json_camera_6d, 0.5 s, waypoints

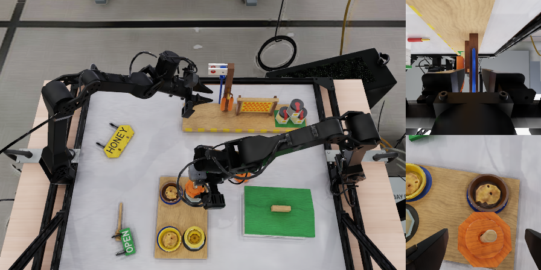R -20 145 907, -56 42 71, -16 -90 40, 67. L 22 -131 1041, 90 19 39, 1 -91 42, 29. Camera 1000, 1 -43 -90
{"right": {"position": [-0.020, 0.145, 0.907], "rotation": [-0.810, -0.115, -0.575, -0.159, -0.901, 0.404], "gripper": 0.067}, "left": {"position": [0.022, -0.131, 1.041], "rotation": [-0.432, 0.379, 0.819, 0.011, -0.905, 0.425], "gripper": 0.029}}

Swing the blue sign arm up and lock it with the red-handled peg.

{"right": {"position": [-0.020, 0.124, 0.862], "rotation": [-0.807, -0.117, -0.579, -0.159, -0.901, 0.404], "gripper": 0.028}, "left": {"position": [0.022, -0.131, 1.041], "rotation": [-0.433, 0.380, 0.817, 0.009, -0.905, 0.426], "gripper": 0.028}}
